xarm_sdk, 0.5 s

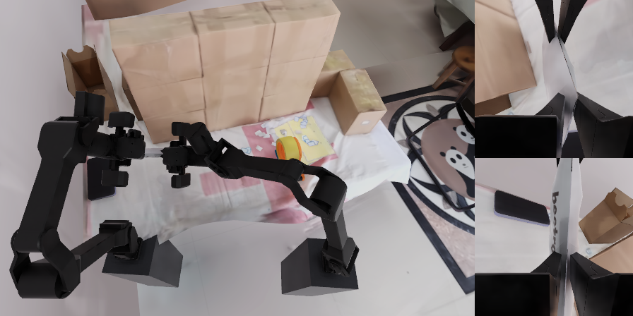R 250 225 168, 22 89 -39, 83 4 56, 4. L 217 286 220, 40 -20 -89, -91 0 -41, 5. Camera -140 -7 845, 50 1 -87, 6 -100 2
right.set_servo_cartesian([250.0, 225.0, 167.7, 124.5, -46.9, 139.2])
right.set_gripper_position(41)
left.set_servo_cartesian([217.5, 285.5, 219.9, -155.2, -10.4, -94.9])
left.set_gripper_position(50)

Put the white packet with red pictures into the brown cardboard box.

right.set_servo_cartesian([250.1, 224.5, 165.6, 125.0, -46.9, 138.9])
right.set_gripper_position(0)
left.set_servo_cartesian([217.5, 285.5, 219.9, -155.2, -10.4, -94.7])
left.set_gripper_position(316)
